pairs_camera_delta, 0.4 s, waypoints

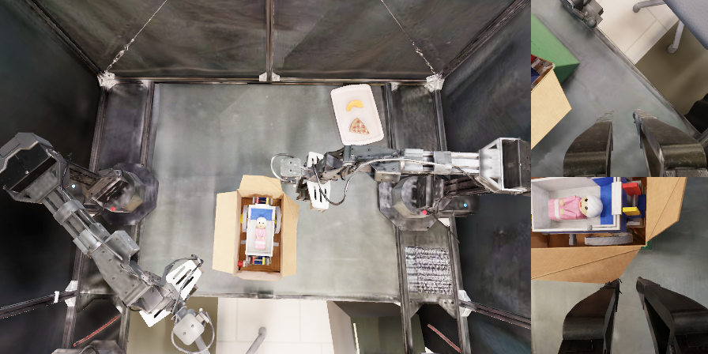R 93 48 813, -40 42 82, 2 -89 46, 13. L -182 279 723, 20 39 90, -70 70 -15, 18. Camera 987, -1 -21 -98

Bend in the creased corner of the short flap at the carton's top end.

R: position x=-25 y=-40 z=-13 rotation rx=-13.7 ry=-2.1 rz=+12.8 grip=+11 | L: position x=+1 y=+0 z=+3 rotation rx=+0.4 ry=-0.3 rz=+0.1 grip=+1
